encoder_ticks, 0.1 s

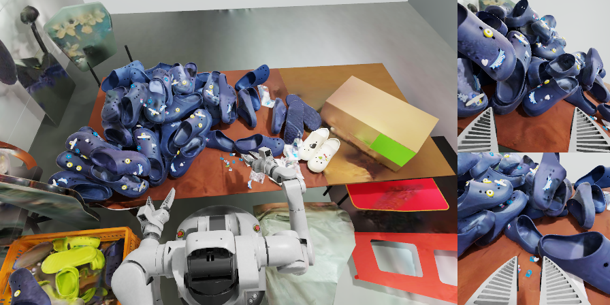R joints -75 -21 13 -135 24 -74 23, 568 -187 175, 74 42 -52, 41 -90 -15, 37. L joints 142 -18 -9 -167 -18 30 -12, 354 254 206, 93 -1 -36, 12 -93 34, 119. Camera -146 -40 1298, 55 -4 -84, -7 -100 -1
1200,1805,2193,514,2326,1210,2306,37,3659,1839,1948,152,1848,2394,1911,119

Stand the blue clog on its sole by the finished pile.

1264,1762,2163,589,2353,1227,2311,38,3659,1839,1948,152,1848,2394,1911,119
